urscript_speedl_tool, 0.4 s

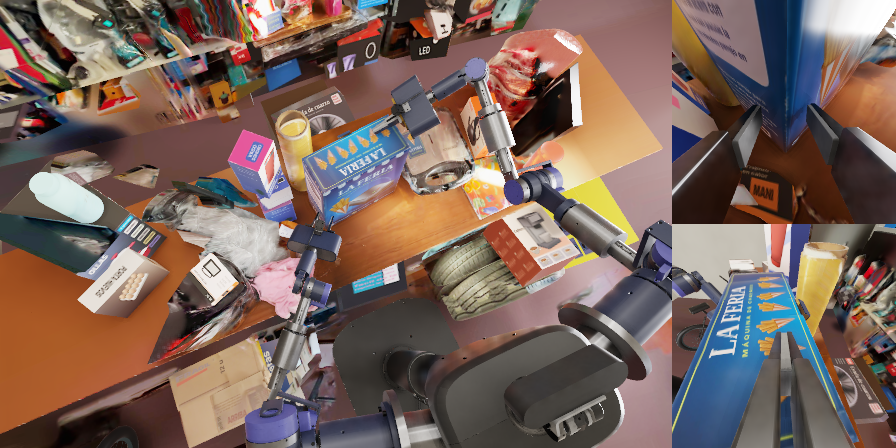R 122 1083 619, -81 49 -31, -36 0 93, 0. L -38 1344 427, 23 53 81, 96 1 -27, 42. Camera 1472, 0 96 29, 100 0 0

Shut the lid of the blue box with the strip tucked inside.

speedl(in_tool([0.041, -0.003, -0.042, -0.02, 0.00, 0.01]), a=5) # right
rq_move(137) # right
speedl(in_tool([0.001, -0.001, -0.010, 0.00, 0.00, -0.01]), a=5) # left
rq_move(58) # left
